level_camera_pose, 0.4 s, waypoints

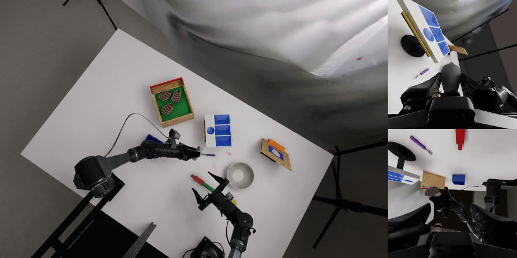R 42 980 -42, -62 44 65, -69 8 -72, 90. L 11 1018 91, 95 33 -1, 29 -86 -41, 42. Camera 1187, 0 98 19, 100 0 0
R511745240438544565431508428090 L503754273595533499529414459042

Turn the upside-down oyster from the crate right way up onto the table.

R510744240437542565430507429089 L497750253595520474514404476037
